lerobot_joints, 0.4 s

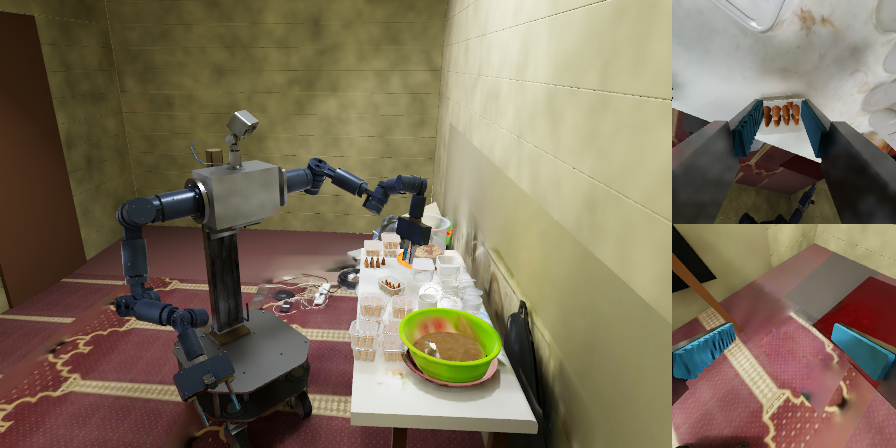R joints 112 -80 61 77 -6 -51 -143, 638 -421 -81, 74 -1 -68, -3 -100 -3, 92. L joints -152 -61 135 -69 -65 103 -104, 593 454 128, -1 -18 -98, 97 -23 3, 35. Torso joints 505. Base. Head 36 38. Camera 1608 -847 872, -70 63 -34, 67 74 0
{"right_j1.pos": 112.1, "right_j2.pos": -79.7, "right_j3.pos": 60.5, "right_j4.pos": 77.5, "right_j5.pos": -5.6, "right_j6.pos": -50.8, "right_j7.pos": -143.0, "right_grip.pos": 100, "left_j1.pos": -152.2, "left_j2.pos": -61.4, "left_j3.pos": 135.1, "left_j4.pos": -68.8, "left_j5.pos": -64.6, "left_j6.pos": 102.6, "left_j7.pos": -104.0, "left_grip.pos": 38, "t1.pos": 504.7, "forward.pos": 0.0, "left.pos": 0.0, "turn_left.pos": 0.0, "pan.pos": 36.0, "tilt.pos": 37.9}

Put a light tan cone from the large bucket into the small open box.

{"right_j1.pos": 112.1, "right_j2.pos": -79.7, "right_j3.pos": 60.5, "right_j4.pos": 77.5, "right_j5.pos": -5.6, "right_j6.pos": -50.8, "right_j7.pos": -143.0, "right_grip.pos": 100, "left_j1.pos": -161.1, "left_j2.pos": -41.6, "left_j3.pos": 123.0, "left_j4.pos": -76.9, "left_j5.pos": -71.3, "left_j6.pos": 117.7, "left_j7.pos": -86.5, "left_grip.pos": 37, "t1.pos": 504.7, "forward.pos": 0.0, "left.pos": 0.0, "turn_left.pos": 0.0, "pan.pos": 35.8, "tilt.pos": 37.9}
